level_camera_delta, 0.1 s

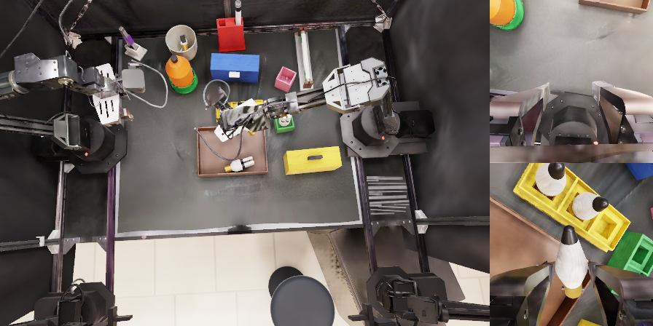R -5 923 310, 14 95 29, 75 -29 60, 34. L -321 767 302, 15 99 3, 21 0 -98, 47. Camera 1020, 0 98 19, 100 0 0

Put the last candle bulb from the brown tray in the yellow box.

R506491508518506514466 L500500500500500500499
